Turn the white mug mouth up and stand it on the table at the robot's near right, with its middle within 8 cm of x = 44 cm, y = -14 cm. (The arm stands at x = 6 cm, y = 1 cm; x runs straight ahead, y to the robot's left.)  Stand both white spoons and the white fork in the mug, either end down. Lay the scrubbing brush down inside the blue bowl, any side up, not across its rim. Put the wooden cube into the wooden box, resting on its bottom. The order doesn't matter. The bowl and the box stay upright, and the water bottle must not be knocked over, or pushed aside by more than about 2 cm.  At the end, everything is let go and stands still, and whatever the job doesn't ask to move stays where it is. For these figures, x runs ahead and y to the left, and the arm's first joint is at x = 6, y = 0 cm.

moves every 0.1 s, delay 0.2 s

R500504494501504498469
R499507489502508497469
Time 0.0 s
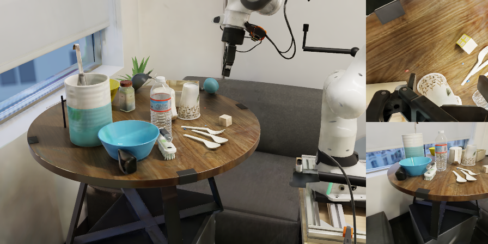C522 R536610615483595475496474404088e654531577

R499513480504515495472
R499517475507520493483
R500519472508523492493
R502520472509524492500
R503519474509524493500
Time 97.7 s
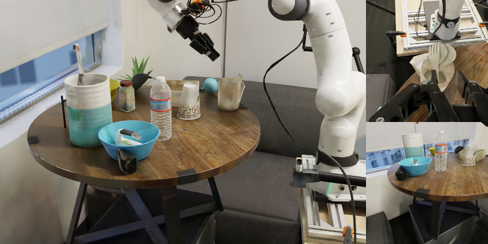C522 R531595633570567474465500406033e583543602

hold
hold
hold
hold
hold
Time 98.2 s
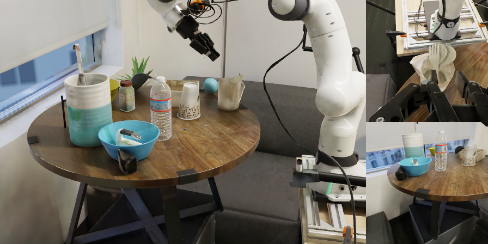C522 R531595633570567474465500406033e583543602

hold
hold
hold
hold
hold
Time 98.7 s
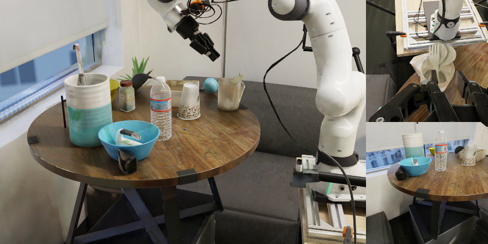C522 R531595633570567474465501406033e583543602

done
